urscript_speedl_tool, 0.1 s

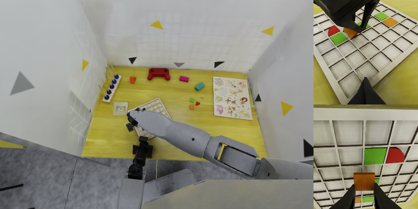R -58 847 307, 18 96 24, -48 -13 87, 24. L -64 864 202, 18 51 84, 98 1 -21, 0. Base. Head -17 64. Camera 886, -1 90 44, 100 1 0

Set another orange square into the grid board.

speedl(in_tool([0.006, 0.046, -0.028, -0.13, -0.09, 0.05]), a=5) # right
rq_move(192) # right
speedl(in_tool([0.000, 0.000, 0.000, 0.00, 0.00, 0.00]), a=5) # left
rq_move(255) # left
set_base([0.000, 0.000, 0.00])
set_head([0.00, 0.00])
